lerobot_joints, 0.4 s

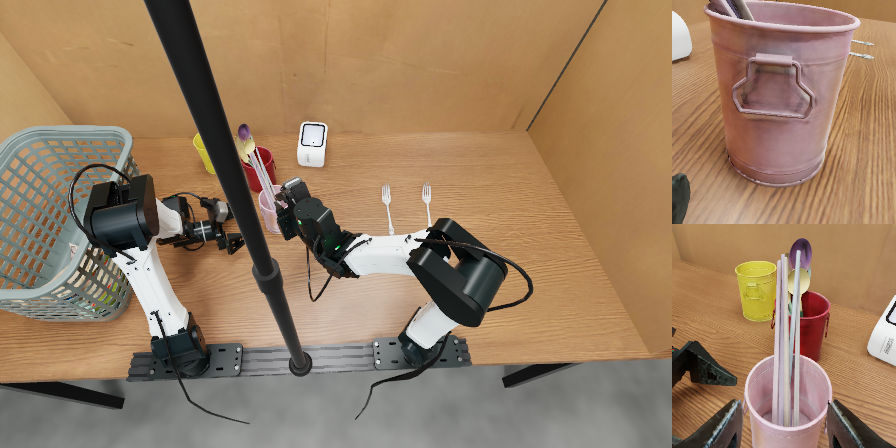R joints 50 86 37 33 19 4, 319 45 193, 83 49 -27, 51 -86 2, 40. L joints 13 120 47 7 79 61, 354 167 53, 31 -94 -17, -94 -33 10, 94. Camera -181 -49 852, 55 -3 -84, -4 -100 1
{"right_j1.pos": 50.3, "right_j2.pos": 85.5, "right_j3.pos": 37.0, "right_j4.pos": 32.7, "right_j5.pos": 18.7, "right_j6.pos": 3.9, "right_grip.pos": 43, "left_j1.pos": 13.5, "left_j2.pos": 120.3, "left_j3.pos": 47.2, "left_j4.pos": 7.2, "left_j5.pos": 79.0, "left_j6.pos": 61.5, "left_grip.pos": 100}

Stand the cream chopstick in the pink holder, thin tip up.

{"right_j1.pos": 50.3, "right_j2.pos": 85.5, "right_j3.pos": 37.0, "right_j4.pos": 32.7, "right_j5.pos": 18.7, "right_j6.pos": 3.9, "right_grip.pos": 43, "left_j1.pos": 15.5, "left_j2.pos": 118.4, "left_j3.pos": 50.2, "left_j4.pos": -1.0, "left_j5.pos": 81.0, "left_j6.pos": 70.1, "left_grip.pos": 100}
